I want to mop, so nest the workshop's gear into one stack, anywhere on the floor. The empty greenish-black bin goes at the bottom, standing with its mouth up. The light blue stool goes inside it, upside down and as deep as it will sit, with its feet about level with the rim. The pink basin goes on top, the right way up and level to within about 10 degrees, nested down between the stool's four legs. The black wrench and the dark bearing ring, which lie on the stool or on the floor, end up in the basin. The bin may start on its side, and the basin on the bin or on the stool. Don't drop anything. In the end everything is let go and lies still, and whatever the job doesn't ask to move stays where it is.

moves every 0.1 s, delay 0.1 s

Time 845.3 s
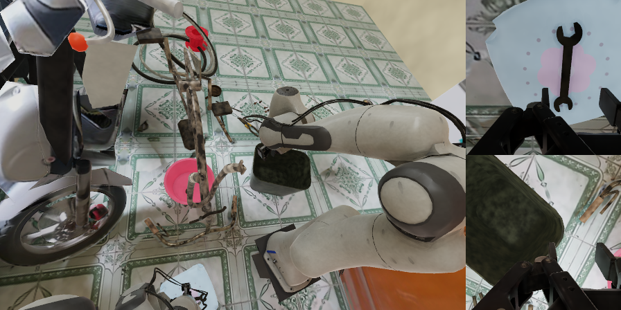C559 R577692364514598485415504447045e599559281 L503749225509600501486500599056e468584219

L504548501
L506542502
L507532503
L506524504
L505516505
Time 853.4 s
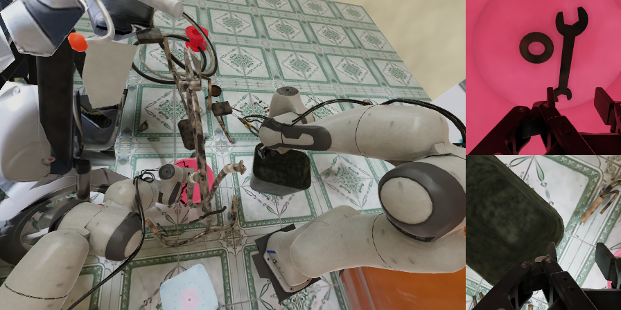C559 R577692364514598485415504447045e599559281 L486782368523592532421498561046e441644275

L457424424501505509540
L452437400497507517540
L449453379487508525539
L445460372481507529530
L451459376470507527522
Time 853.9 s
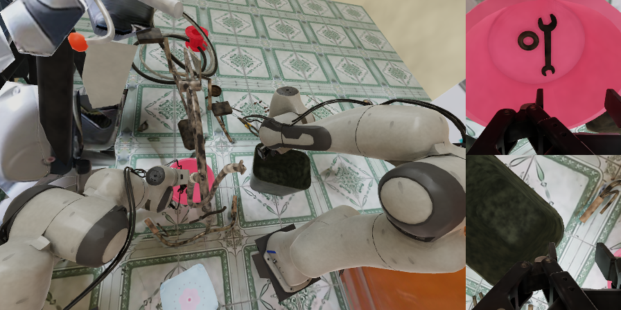C559 R577692364514598485415504447045e599559281 L475759348510595531428486567075e443612269

L461452389463506523513
L476456397456507512500
L486464403453507504500
L498480407453509491500
L510494411454509482500
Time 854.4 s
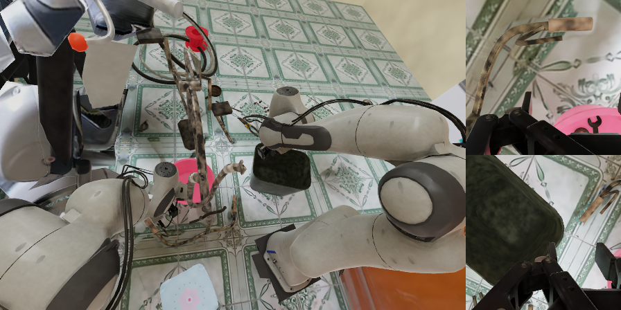C559 R577692364514598485415504447045e599559281 L468747308493597477435514575087e445593257

L523509417458508473500
L531519422461506468500
L538530427467504465500
L542537430471502465500
L542540435476500468500
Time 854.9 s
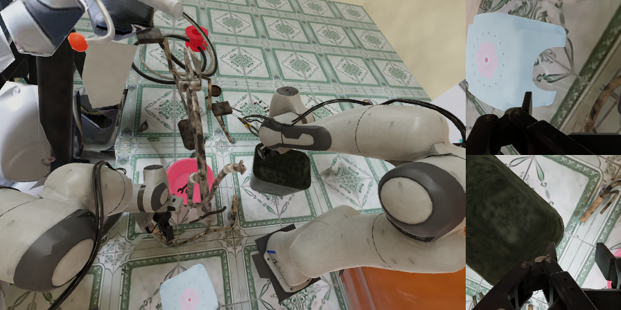C559 R577692364514598485415504447045e599559281 L477752275521572433455568558087e434601267

L541539440479499470500
L535532454484499476500
L530526465488498481500
L520516483493499487500
L512507495496499492500
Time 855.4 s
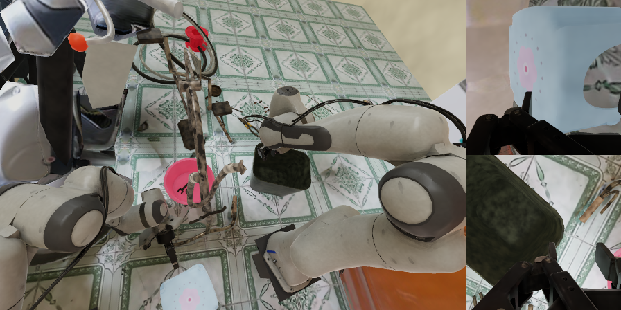C559 R577692364514598485415504447045e599559281 L488764255538549421475587542087e428618276

L507501503498499495500
L504498506499500496500
L503498505499500497500
L502499503
L501500502
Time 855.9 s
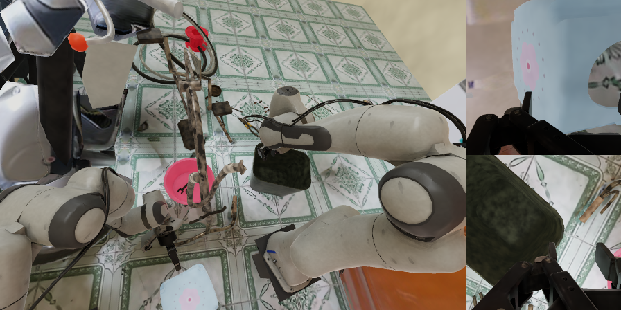C559 R577692364514598485415504447045e599559281 L489764255540546421478589541087e427622277

hold
L499502500
L499502500
hold
hold
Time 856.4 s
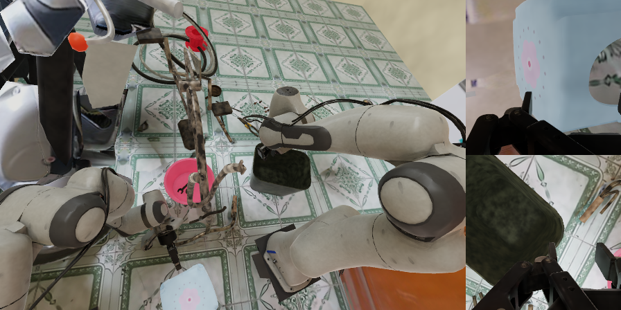C559 R577692364514598485415504447045e599559281 L490764255541545421479589540087e427623278

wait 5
L504505489499500499500
L508511478497500499500
L512515470496500498500
L515518466495500498500
L515516471496500498500
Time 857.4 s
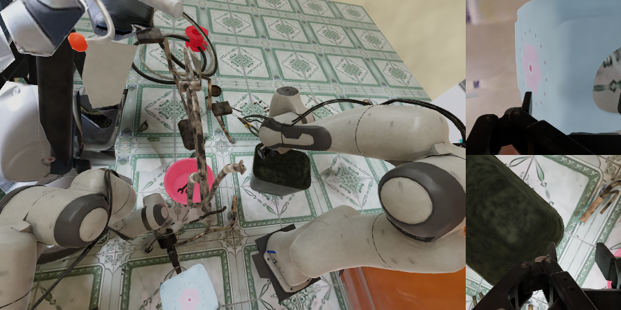C559 R577692364514598485415504447045e599559281 L491766249542541419481591536087e428627278

L514515478497500498500
L512512487
L511510492
L509507496
L507506499
